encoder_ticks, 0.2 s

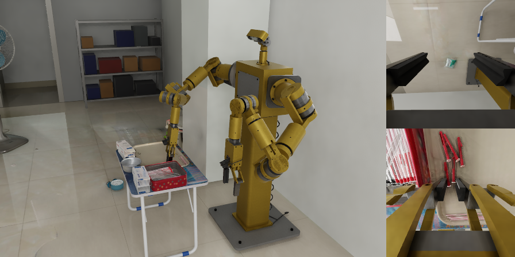R joints -31 93 49 -56 27 100 54, 469 -76 15, 15 2 -99, -7 -100 -3, 21. L joints 34 49 -63 -115 -77 134 -68, 355 476 123, 2 -2 -100, -2 -100 2, 91. Camera 941 1613 866, -32 -88 -34, -94 34 0
1698,3103,2600,1406,2360,3188,2662,21,2434,2609,1327,741,1170,3573,1272,91

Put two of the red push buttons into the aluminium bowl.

1706,3106,2605,1429,2358,3177,2650,28,2434,2609,1327,741,1170,3573,1272,91
